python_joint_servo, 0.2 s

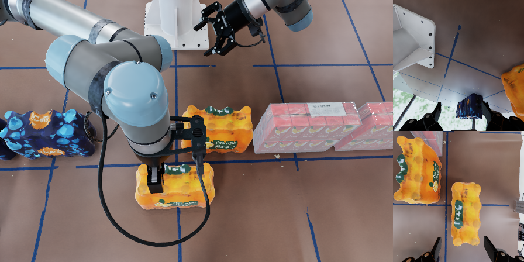R joints 49 -24 63 -95 122 -39, 672 -53 220, 0 1 -100, 100 1 0, 87. L joints -20 -103 -112 -150 -104 157, 275 71 200, 7 -74 -67, 93 29 -23, 88. Camera 852 -4 791, -42 7 -90, 6 100 5
right.servo_j([0.856, -0.417, 1.099, -1.655, 2.121, -0.679])
right.gripper.move(0.087)
left.servo_j([-0.347, -1.795, -1.949, -2.618, -1.819, 2.742])
left.gripper.move(0.088)

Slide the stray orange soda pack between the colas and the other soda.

right.servo_j([0.845, -0.325, 0.963, -1.614, 2.114, -0.672])
right.gripper.move(0.088)
